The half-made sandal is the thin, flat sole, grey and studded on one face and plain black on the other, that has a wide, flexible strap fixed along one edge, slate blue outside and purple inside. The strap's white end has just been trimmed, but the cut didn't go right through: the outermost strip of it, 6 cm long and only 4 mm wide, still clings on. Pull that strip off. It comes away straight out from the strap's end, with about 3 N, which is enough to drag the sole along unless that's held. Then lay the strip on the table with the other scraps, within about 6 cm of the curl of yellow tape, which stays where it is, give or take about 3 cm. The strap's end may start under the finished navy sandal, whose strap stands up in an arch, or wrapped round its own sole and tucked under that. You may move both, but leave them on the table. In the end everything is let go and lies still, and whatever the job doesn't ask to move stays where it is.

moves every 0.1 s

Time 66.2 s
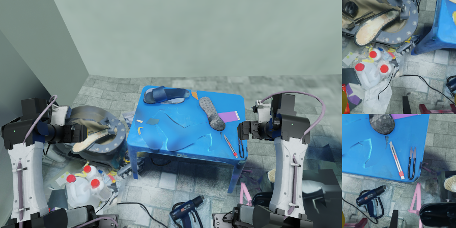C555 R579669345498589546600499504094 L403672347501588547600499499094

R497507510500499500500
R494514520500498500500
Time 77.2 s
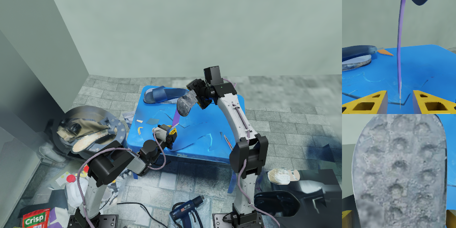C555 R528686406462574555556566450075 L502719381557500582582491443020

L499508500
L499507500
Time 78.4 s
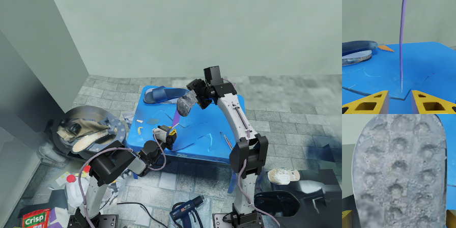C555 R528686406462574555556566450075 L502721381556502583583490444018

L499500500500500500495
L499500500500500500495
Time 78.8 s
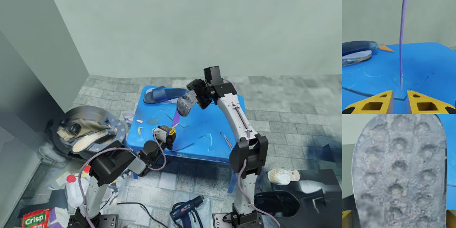C555 R528686406462574555556566450075 L502721381556501583582490444008

L500500500500500500495
L499500500500500500495
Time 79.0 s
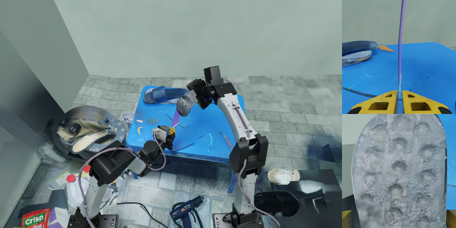C555 R528686406462574555556566450075 L502721381556501583582490444001

hold
hold
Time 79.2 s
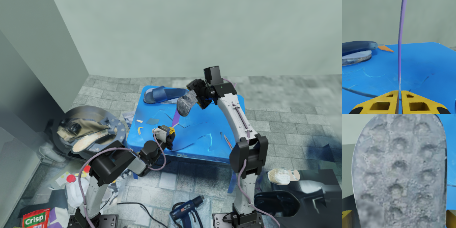C555 R528686406462574555556566451075 L502721381556501583582490444001

hold
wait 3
L499504498
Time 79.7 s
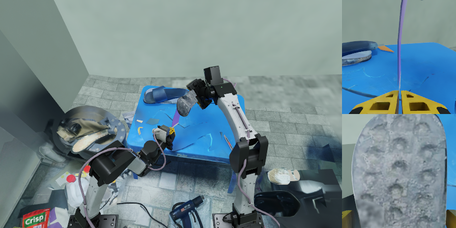C555 R528686406461574555556566451075 L502721381556501583582489444001

L499507497
L498513495
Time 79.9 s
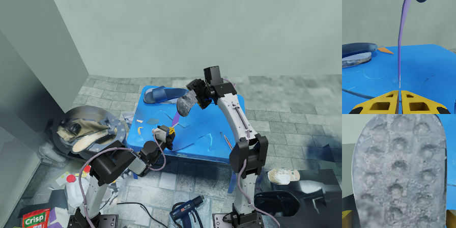C555 R528686406461574555556566451075 L502721381556499583582489444001

L497520493
L496523491498500502500
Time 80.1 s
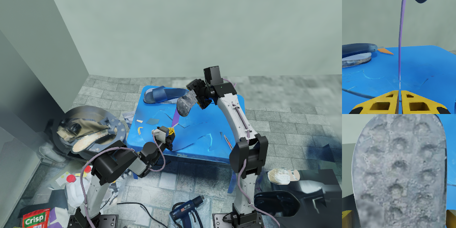C555 R528686406461574555556566450075 L501722381556497583582489444001

L496525490497500503500
R502499501 L497524491497500504500
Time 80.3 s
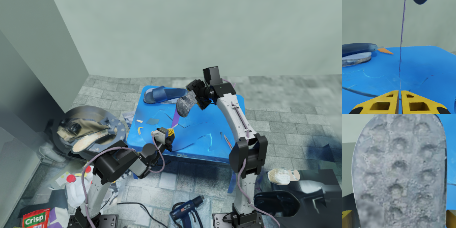C555 R528687406461575554557566450075 L501723380556497583582489444001

R502497501 L498524492496500504500
R501497500 L498520493496500504500
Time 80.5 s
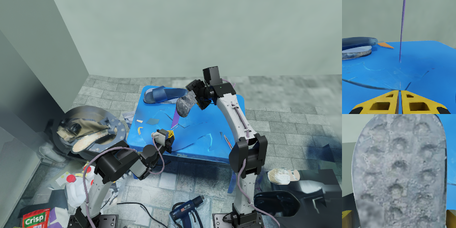C555 R528687406461575554557566450075 L501726379556499583582489444001

R500497500 L499510495
R500497500 L499506496
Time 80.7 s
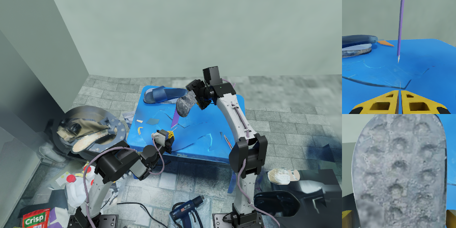C555 R528687406461574554557566450075 L501727379556500583582489444001

R501498499 L500506496
R501498499 L500506496
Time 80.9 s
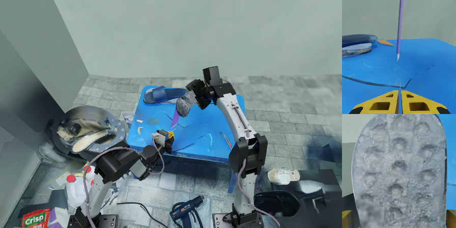C555 R527687406461574555557566451075 L501727379556500583582489444001

R501498499 L500505497
R501499499 L499504498
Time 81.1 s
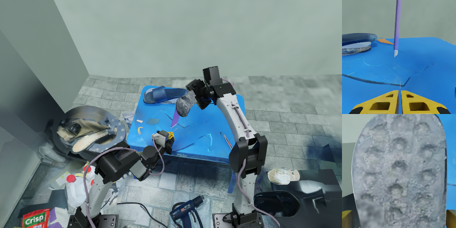C555 R527687406461574555557566451075 L501728378556501583582489444001

L499503499
hold
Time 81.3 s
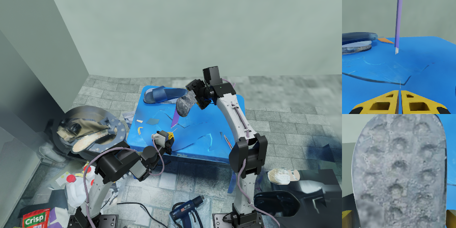C555 R527687406461574555557566451075 L500728378556501583582489444001

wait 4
L498501501499499502500
L495501502498498503500
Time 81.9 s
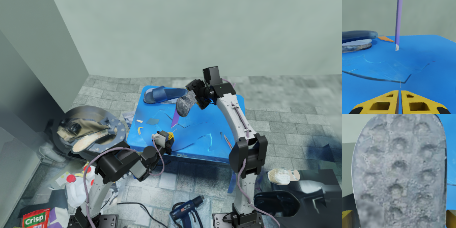C555 R527687406461574555557566451075 L500730378556504583583490445001

L489498505496496507500
L484491509496494509500
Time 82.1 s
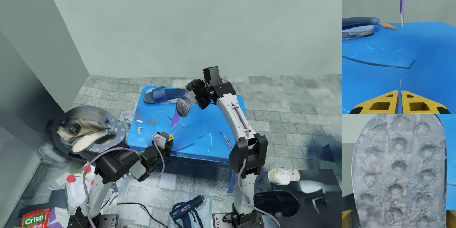C555 R527687406461574555557566451075 L499735377554514583584492446001

R499503501501497496490 L479479513497492510500
R496506503502493491490 L476470517499490509500
